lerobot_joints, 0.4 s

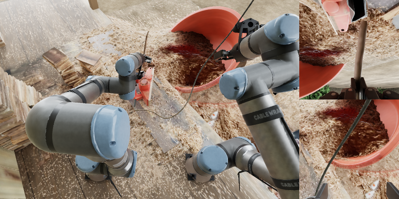R joints -71 -53 -111 -76 81 16, 375 -328 417, 52 0 -86, 0 -100 0, 88. L joints -95 -89 -130 4 81 186, 557 46 259, 80 -22 -56, 27 96 0, 10. Camera -150 14 926, 52 -1 -85, 1 -100 1
{"right_j1.pos": -71.2, "right_j2.pos": -52.5, "right_j3.pos": -111.4, "right_j4.pos": -76.5, "right_j5.pos": 80.6, "right_j6.pos": 16.2, "right_grip.pos": 100, "left_j1.pos": -95.1, "left_j2.pos": -89.3, "left_j3.pos": -129.7, "left_j4.pos": 4.4, "left_j5.pos": 81.0, "left_j6.pos": 185.9, "left_grip.pos": 12}

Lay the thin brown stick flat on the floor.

{"right_j1.pos": -71.2, "right_j2.pos": -52.5, "right_j3.pos": -111.4, "right_j4.pos": -76.5, "right_j5.pos": 80.6, "right_j6.pos": 16.2, "right_grip.pos": 100, "left_j1.pos": -94.4, "left_j2.pos": -96.1, "left_j3.pos": -136.4, "left_j4.pos": 27.0, "left_j5.pos": 78.3, "left_j6.pos": 185.3, "left_grip.pos": 0}
